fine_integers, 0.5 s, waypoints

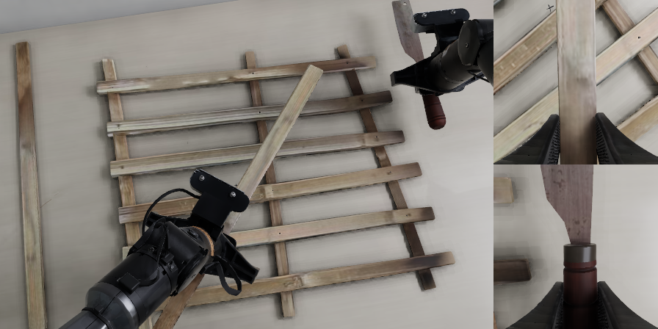R 460 -380 62, 25 -2 -97, -8 -100 0, 23. L 251 29 106, 23 -19 -95, -64 -76 -1, 26. Camera 83 12 873, 34 -7 -94, -19 -98 0
46041,-37962,6250,31042,-1300,3900,2338,25095,2897,10610,28280,-10348,4347,2569

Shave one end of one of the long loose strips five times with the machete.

47694,-40430,1909,30533,-4380,3801,0,25771,-3322,8436,29332,-6806,5580,0
